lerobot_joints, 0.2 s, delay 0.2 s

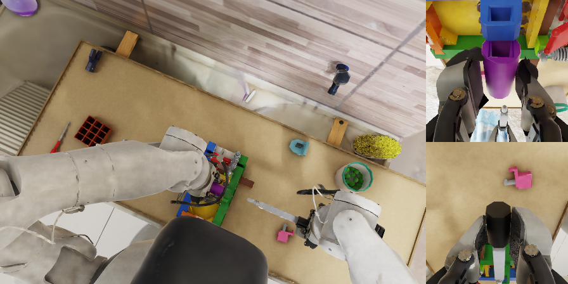R joints -94 51 122 -125 -149 39 -67, 276 -203 158, 0 0 -100, -100 -1 0, 21. L joints 96 76 -127 -124 142 32 28, 267 38 146, 0 -26 -97, 100 1 0, 28. Camera 189 1 1060, 19 8 -98, 40 -91 0
{"right_j1.pos": -93.7, "right_j2.pos": 50.7, "right_j3.pos": 122.4, "right_j4.pos": -125.3, "right_j5.pos": -148.6, "right_j6.pos": 39.0, "right_j7.pos": -66.7, "right_grip.pos": 18, "left_j1.pos": 95.7, "left_j2.pos": 75.6, "left_j3.pos": -126.6, "left_j4.pos": -124.4, "left_j5.pos": 142.4, "left_j6.pos": 31.9, "left_j7.pos": 28.1, "left_grip.pos": 23}

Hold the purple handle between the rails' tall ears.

{"right_j1.pos": -93.7, "right_j2.pos": 50.7, "right_j3.pos": 122.4, "right_j4.pos": -125.3, "right_j5.pos": -148.6, "right_j6.pos": 39.0, "right_j7.pos": -66.7, "right_grip.pos": 0, "left_j1.pos": 96.9, "left_j2.pos": 76.0, "left_j3.pos": -126.5, "left_j4.pos": -125.0, "left_j5.pos": 143.7, "left_j6.pos": 30.5, "left_j7.pos": 26.7, "left_grip.pos": 0}
